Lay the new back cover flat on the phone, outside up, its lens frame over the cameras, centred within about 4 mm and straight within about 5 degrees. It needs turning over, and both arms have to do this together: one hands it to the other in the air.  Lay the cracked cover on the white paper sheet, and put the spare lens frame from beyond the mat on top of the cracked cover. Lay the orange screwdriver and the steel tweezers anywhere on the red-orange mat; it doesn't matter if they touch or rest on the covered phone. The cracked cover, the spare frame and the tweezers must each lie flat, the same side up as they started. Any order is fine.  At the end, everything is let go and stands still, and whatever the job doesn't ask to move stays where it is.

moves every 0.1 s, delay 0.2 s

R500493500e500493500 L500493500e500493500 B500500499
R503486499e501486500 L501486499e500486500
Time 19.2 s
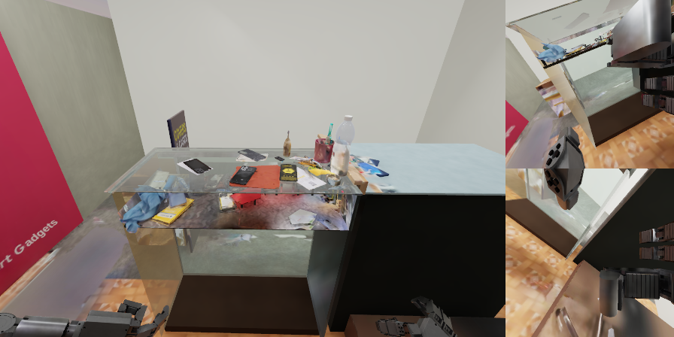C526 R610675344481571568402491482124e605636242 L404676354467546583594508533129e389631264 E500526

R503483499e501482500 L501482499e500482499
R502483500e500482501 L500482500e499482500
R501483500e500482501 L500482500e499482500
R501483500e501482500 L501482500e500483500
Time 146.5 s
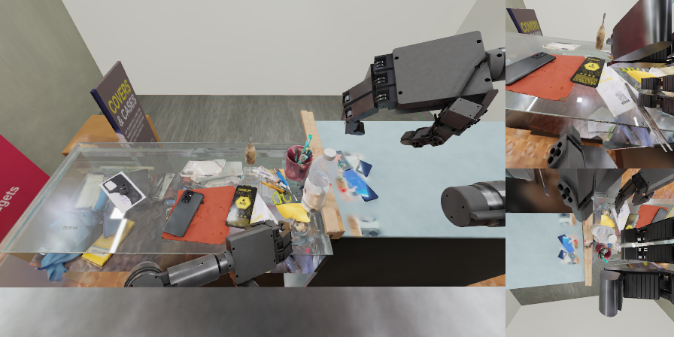C550 R562568332516597520578500437062e618585302 L498650306466584542573496568121e410628224 E500550

L500501489499501500500
L500501491
L500500494500501500500
L500500496
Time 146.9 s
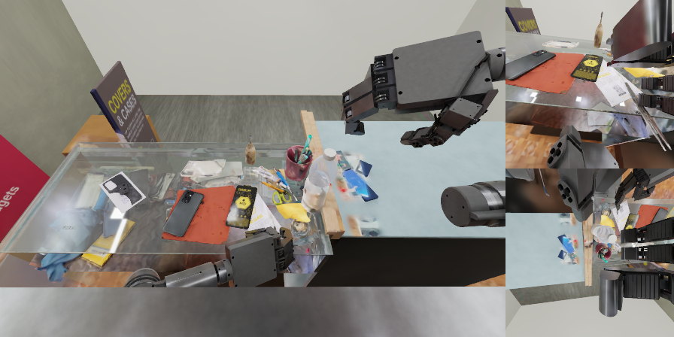C550 R562568332516597520578500437062e618585302 L499650301467585542575496566121e409627222 E500550

L500499498
L500497499
L502493499501502501500
L503490500501503501500
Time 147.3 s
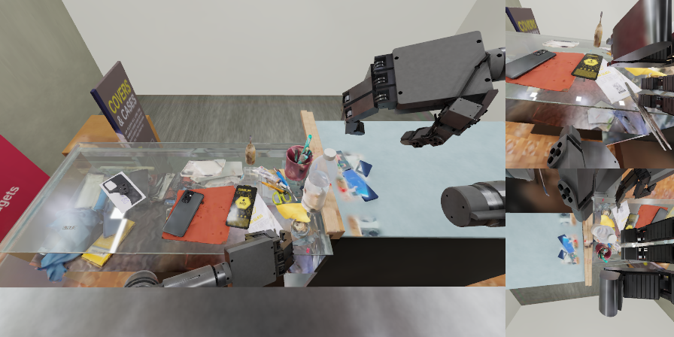C550 R562568332516597520578500437062e618585302 L498650300468585542575496566121e408627221 E500550

L508489501504507501488
L513488502508512502488
L519491502511517503484
L523495502512520503480e496502537
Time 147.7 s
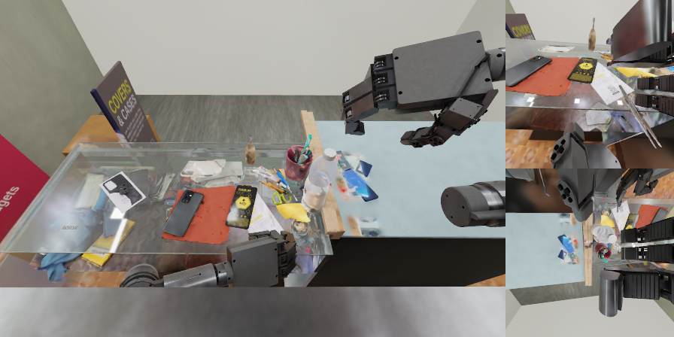C550 R562568332516597520578500437062e618585302 L501646300470582548581495559108e408628225 E500550

L524502503513522503482e497499539
L526507502513523504477
L522510502511519503488
L519511502510517502482
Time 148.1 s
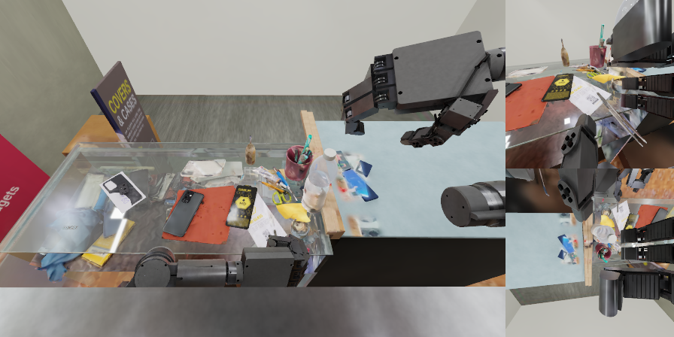C550 R562568332516597520578500437062e618585302 L511646300485569571595491529060e406628241 E500550

L513509501507512502500
L508505501504507502495
L504503500501503501494
hold
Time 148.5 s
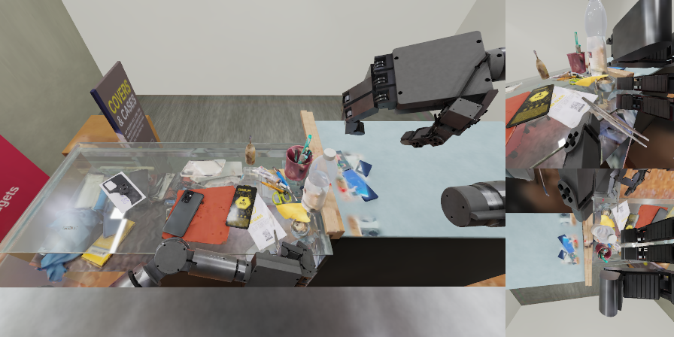C550 R562568332516597520578500437062e618585302 L518650301499559581600493506041e407627251 E500550

hold
hold
L501501500
L501503499
L502505499
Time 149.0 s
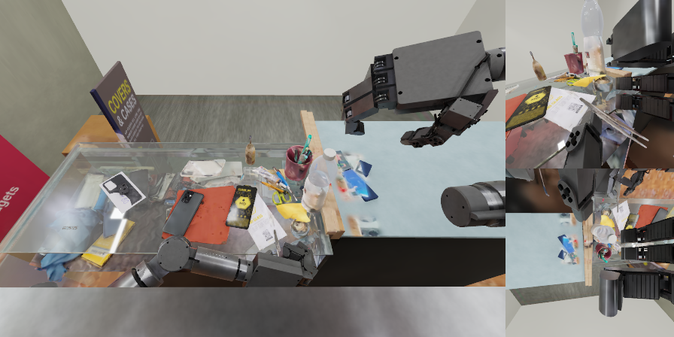C550 R562568332516597520578500437062e618585302 L518651301500558581600493504036e407626252 E500550

L503508499
L503509499
L503509498
L503506498
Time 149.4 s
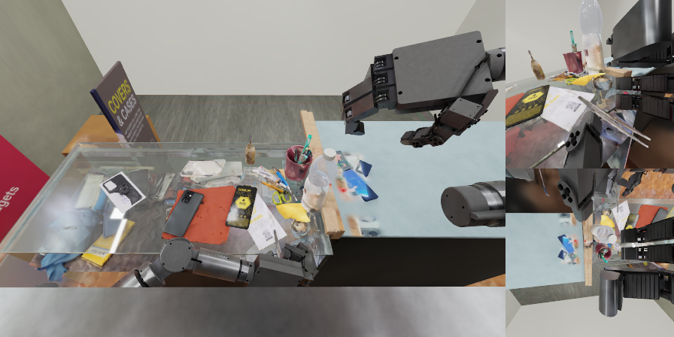C550 R562568332516597520578500437062e618585302 L519653301500558582600493504036e408626252 E500550

L502503499
L502503501500501501493
L502503501500502501493
L502503501500503502496
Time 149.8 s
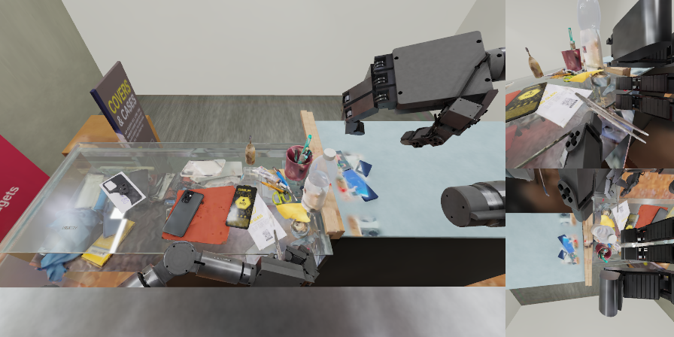C550 R562568332516597520578500437062e618585302 L520656301500558581600493504032e409626251 E500550

L502503502500503503493
L502502503501504503496
L502502502501505504494
L502502501500506504496
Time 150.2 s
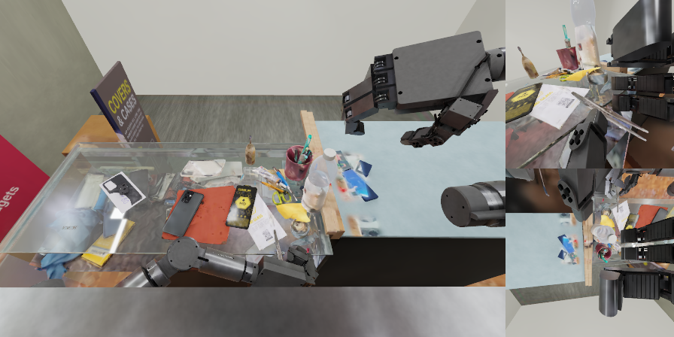C550 R562568332516597520578500437062e618585302 L521657301503558581600496499018e410625254 E500550

L502502502501506504495
L501501501500503503509
L500500500500501501506
L500500500500500500492
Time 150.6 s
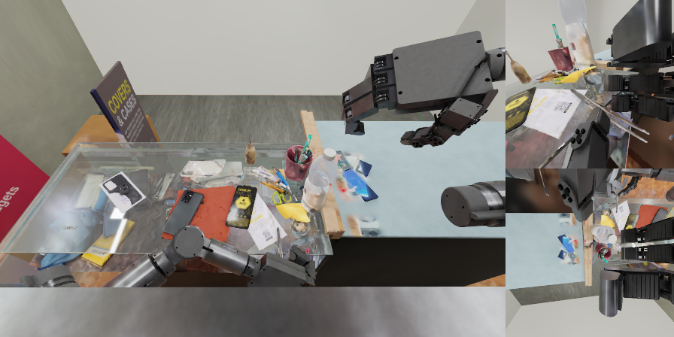C550 R562568332516597520578500437062e618585302 L522658302506558582600502492010e412623260 E500550

L500500500500500500495
hold
hold
hold
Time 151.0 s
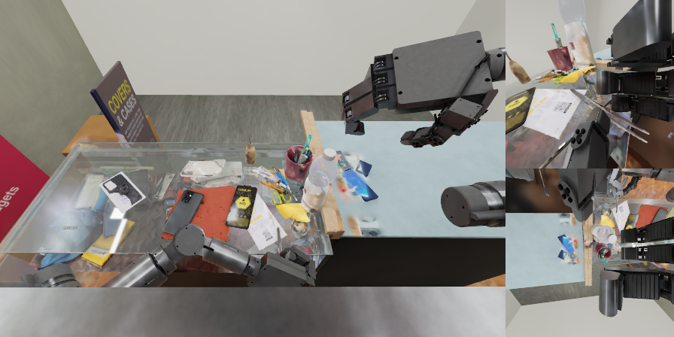C550 R562568332516597520578500437062e618585302 L522658302506558581600503491000e413623260 E500550

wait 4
L500498500
L500497500
L500494501
L500492503
L500489508
